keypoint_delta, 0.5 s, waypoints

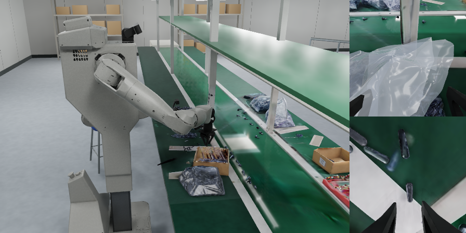R 209 848 1825, 0 100 -1, 70 0 72, 30. L 66 744 2027, 93 35 15, 15 1 -99, 89. Camera 875, 0 34 94, 100 0 0

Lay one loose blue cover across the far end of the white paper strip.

R497515517488495482490503491 L499503500499500504500500495
